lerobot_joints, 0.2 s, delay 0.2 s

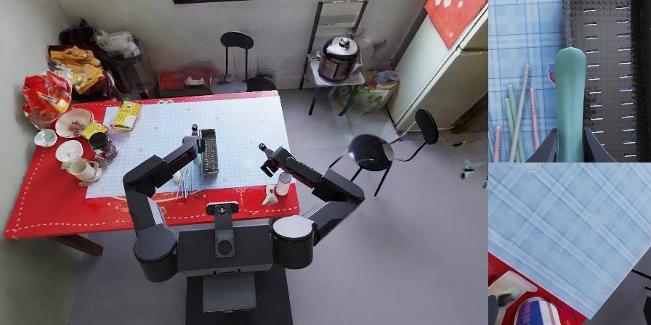R joints -48 48 60 -106 -50 -9 81, 446 -233 138, 33 1 -95, 62 -75 21, 99. L joints 65 -23 -80 72 75 44 -58, 595 143 96, 38 -2 -93, -6 -100 -1, 17. Camera -181 -47 1259, 50 -3 -87, -8 -100 -1
{"right_j1.pos": -48.0, "right_j2.pos": 47.5, "right_j3.pos": 60.2, "right_j4.pos": -106.0, "right_j5.pos": -50.4, "right_j6.pos": -9.3, "right_j7.pos": 81.3, "right_grip.pos": 99, "left_j1.pos": 64.7, "left_j2.pos": -23.4, "left_j3.pos": -79.7, "left_j4.pos": 72.0, "left_j5.pos": 74.7, "left_j6.pos": 44.2, "left_j7.pos": -58.2, "left_grip.pos": 17}

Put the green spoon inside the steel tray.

{"right_j1.pos": -47.8, "right_j2.pos": 47.9, "right_j3.pos": 60.2, "right_j4.pos": -106.1, "right_j5.pos": -50.4, "right_j6.pos": -9.2, "right_j7.pos": 81.0, "right_grip.pos": 99, "left_j1.pos": 62.8, "left_j2.pos": -13.5, "left_j3.pos": -79.4, "left_j4.pos": 64.9, "left_j5.pos": 74.5, "left_j6.pos": 50.7, "left_j7.pos": -56.9, "left_grip.pos": 13}
